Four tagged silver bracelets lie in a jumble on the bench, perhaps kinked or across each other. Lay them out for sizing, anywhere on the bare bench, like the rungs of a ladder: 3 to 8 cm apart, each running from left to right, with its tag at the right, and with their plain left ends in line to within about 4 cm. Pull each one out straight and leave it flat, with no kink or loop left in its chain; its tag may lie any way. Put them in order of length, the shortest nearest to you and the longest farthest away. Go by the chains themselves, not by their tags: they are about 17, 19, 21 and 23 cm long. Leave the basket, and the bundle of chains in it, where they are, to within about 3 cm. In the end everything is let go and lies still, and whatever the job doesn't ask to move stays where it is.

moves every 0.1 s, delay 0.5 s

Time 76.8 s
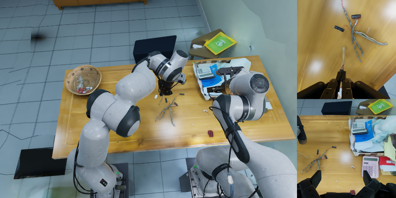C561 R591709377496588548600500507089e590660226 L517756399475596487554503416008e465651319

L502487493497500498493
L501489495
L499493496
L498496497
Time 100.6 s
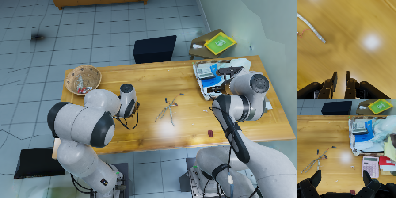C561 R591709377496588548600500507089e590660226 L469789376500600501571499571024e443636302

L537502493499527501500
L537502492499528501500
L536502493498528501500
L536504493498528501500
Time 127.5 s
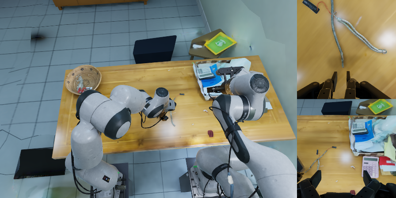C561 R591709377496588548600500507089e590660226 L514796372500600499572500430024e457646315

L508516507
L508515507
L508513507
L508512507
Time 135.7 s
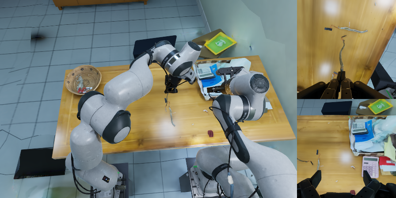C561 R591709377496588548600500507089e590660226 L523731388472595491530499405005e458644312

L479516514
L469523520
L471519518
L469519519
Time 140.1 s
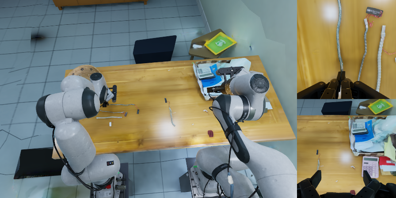C561 R591709377496588548600500507089e590660226 L416799402497600500504500400005e424647323

L489507512
L488507511
L489507509
L489507509
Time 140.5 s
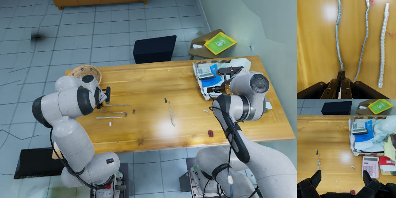C561 R591709377496588548600500507089e590660226 L407802401499600501504501400005e419648325

L490507509
L491507509
L492507508
L495507508
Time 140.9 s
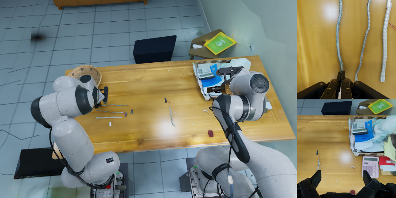C561 R591709377496588548600500507089e590660226 L403802402499600501503501400005e418649325

L497507508
L499507508
L500506508
L500506507
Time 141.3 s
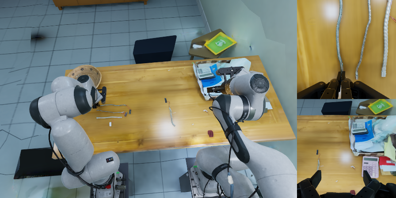C561 R591709377496588548600500507089e590660226 L400802402499600501503501400005e416649325

L501504505
L501502503
L502500501
hold
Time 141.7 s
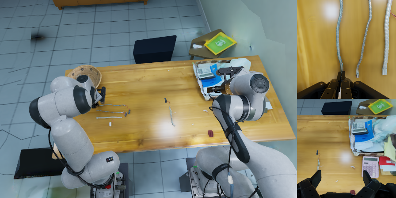C561 R591709377496588548600500507089e590660226 L398802402499600501503501400005e416650325

L501498499
L501498498
L500498498
L499498498
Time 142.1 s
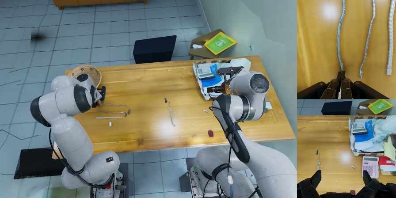C561 R591709377496588548600500507089e590660226 L398804404500600499501499400005e415652328

L499498498
L499498498
L499498498
L499498498
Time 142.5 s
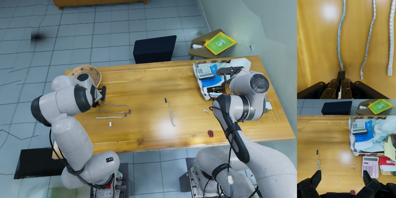C561 R591709377496588548600500507089e590660226 L399804405500600499501499400005e415652328

L499498498500499500519
L499498498500499500519
L500498498500499500517
L500499498500500500508
L501488497
L502476495
L508471487500499500500
L514470478
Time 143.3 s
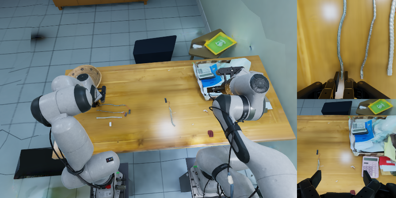C561 R591709377496588548600500507089e590660226 L398804405500600499501499400020e415652328

L521478467501498500519
L526486459501497500519
L524493463501496500515
L525496463502496500506
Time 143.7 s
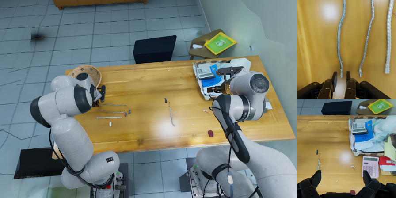C561 R591709377496588548600500507089e590660226 L398802404500600499502499400024e415651327

L526498464502495500500
L526499465503495500500
L527499464503495500500
L527498464503495500500
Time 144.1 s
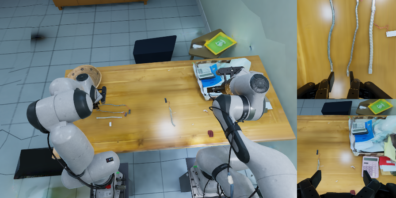C561 R591709377496588548600500507089e590660226 L402795397500600498502498400037e419645319

L525497466503496500500
L519497477503497501500
L517496482503497501500
L515497486504497501500
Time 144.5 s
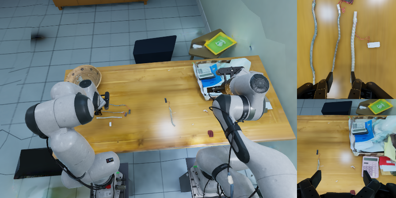C561 R591709377496588548600500507089e590660226 L409795384500600497506497400043e423640312

L514497488504497501500
L513498490503498500500
L512497493503498500500
L511497496503498500500
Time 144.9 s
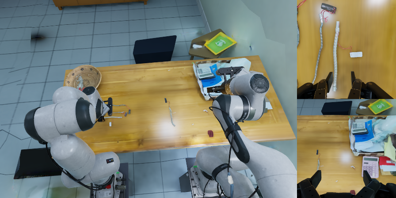C561 R591709377496588548600500507089e590660226 L416796373500600497509497401043e426637306

L510497498503499500500
L510498499503499501500
L510498499503498501500
L509498500504498501500
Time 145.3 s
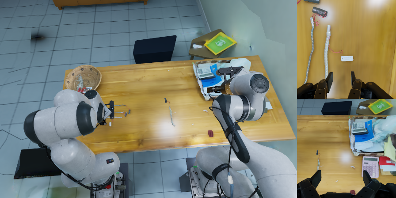C561 R591709377496588548600500507089e590660226 L419796367500600497511497401043e427636303

L507498503504499501500
L505498505503500500500
L504498507503500500500
L504498508
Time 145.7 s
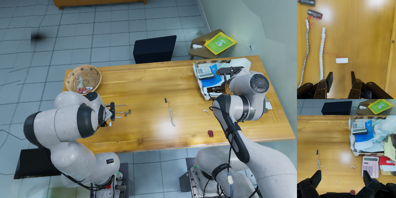C561 R591709377496588548600500507089e590660226 L420796364500600497512497401043e428635301

L504498508
L504498506
L502499504
L501500502
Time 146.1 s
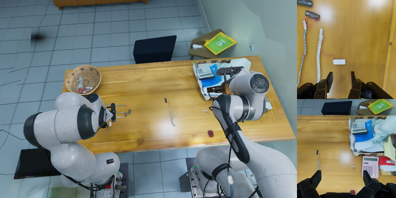C561 R591709377496588548600500507089e590660226 L421796363500600497514497401043e429635300

hold
hold
hold
hold
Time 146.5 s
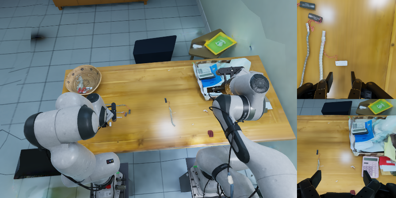C561 R591709377496588548600500507089e590660226 L422795364500600499513499401043e429635299

L504508501
L508514502
L511519502500499500500
L509518502
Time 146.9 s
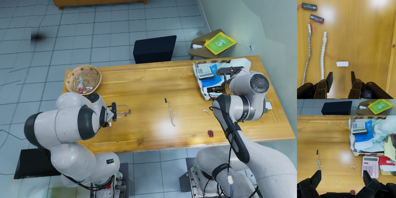C561 R591709377496588548600500507089e590660226 L423795365500600500513500401043e429635300

L507520502
L505519502
L503518503
L501518503
L500516504
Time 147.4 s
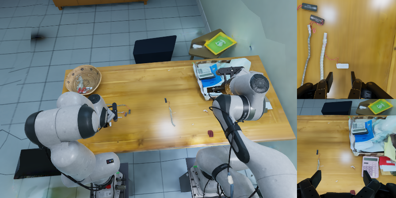C561 R591709377496588548600500507089e590660226 L424797365500600501515501401043e429636301

L500514505
L500513506
L499511506
L499510506
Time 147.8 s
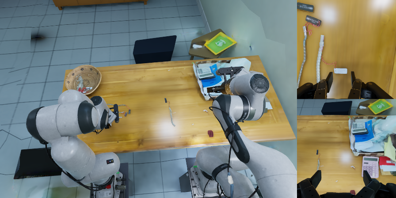C561 R591709377496588548600500507089e590660226 L425800364500600501516501401043e428637306

L499509506
L499509506
L499509506
L499509505
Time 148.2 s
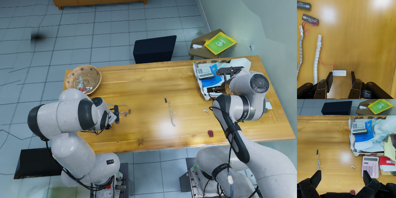C561 R591709377496588548600500507089e590660226 L426803364501600501516501401043e427638309

L499508505
L499507505
L499507505
L499506505
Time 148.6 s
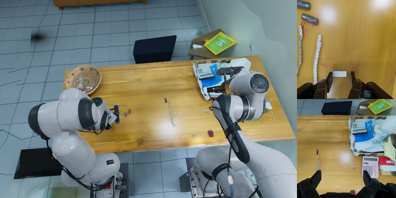C561 R591709377496588548600500507089e590660226 L426804364501600501516501401043e427639310

L499506505
L500505503
L500503502
hold
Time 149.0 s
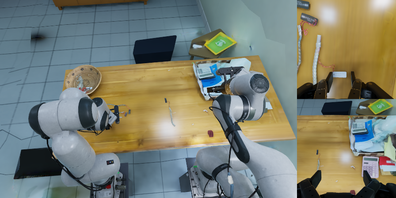C561 R591709377496588548600500507089e590660226 L426804364501600501516501401043e426639311

hold
hold
hold
hold
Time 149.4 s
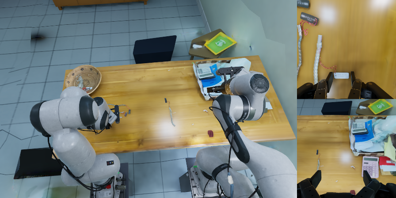C561 R591709377496588548600500507089e590660226 L425806365500600500515500401043e426640313

L500500498
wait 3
L500500498
L500501498
L500502498
L500502498
L500502498
L500502498
L500502498
L500502498
L500502498
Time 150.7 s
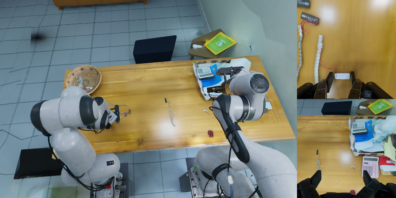C561 R591709377496588548600500507089e590660226 L425806366500600500515500401043e426640313

L500502498
L500502498
L500502498
L500502498
L500502498
L500502498
L500502498
L500502498499500500460
L500502498499500500460
L500503498499500500461
L500501497499500500469
L500500497499500500469
L500500497499500500469
L500500497
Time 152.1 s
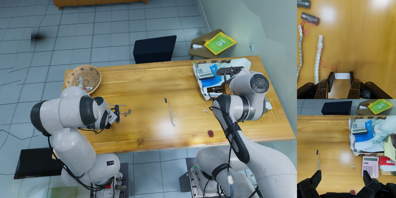C561 R591709377496588548600500507089e590660226 L425806366500600500515500401035e426640313

L500500497
L500500497
L500500497
L500500497
L500500497
L500500497
L500500497
L500500497
L500500497
L500500498
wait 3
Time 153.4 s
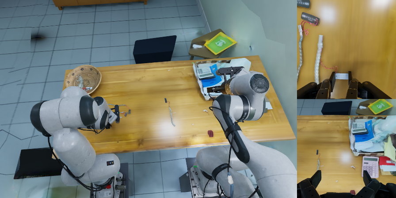C561 R591709377496588548600500507089e590660226 L425806366500600500515500401031e426640313

hold
L506497497500492500490
L512493494500484500490
L517492492501477500490
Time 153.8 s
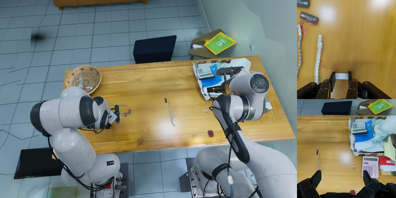C561 R591709377496588548600500507089e590660226 L425806365500600499515499401031e427640313

L521492493501474500490
L523492496502473500490
L522492500503472501490
L521492504503472501490
L520492506503471501490
L520492508503471500490
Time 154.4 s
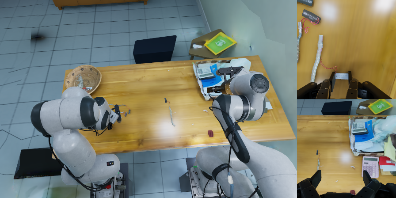C561 R591709377496588548600500507089e590660226 L428805363500600498529498404031e428640312

L519492509503471500490
L519492511504471501490
L519493513504471501490
L519493516504471501490
